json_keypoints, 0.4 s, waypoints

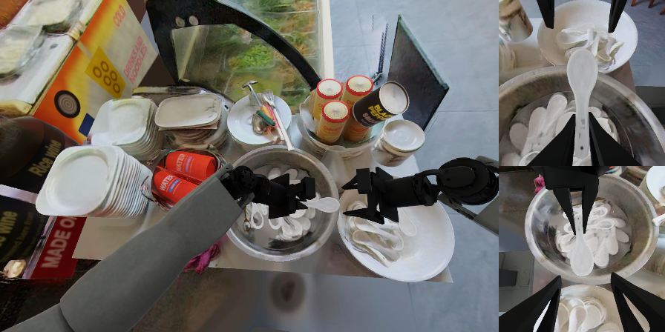R 639 -56 207, 3 70 -72, 100 -3 1, 60. L 634 46 161, 3 -71 -70, -100 -4 0, 15. Base. Camera 467 89 737, 42 17 -89, 11 -98 -14
{"right": {"points": [636.3, -139.4, 292.5, 599.2, -54.6, 206.3, 679.4, -56.9, 206.8]}, "left": {"points": [631.0, 131.0, 245.9, 616.9, 45.1, 161.5, 651.9, 46.5, 161.5]}, "base": [0.0, 0.0, 0.000]}

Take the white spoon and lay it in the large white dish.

{"right": {"points": [639.0, -133.4, 290.4, 600.1, -49.3, 204.1, 681.1, -49.9, 205.0]}, "left": {"points": [636.6, 131.3, 247.9, 622.5, 46.0, 163.5, 650.3, 46.0, 163.4]}, "base": [-0.4, 0.0, 0.001]}
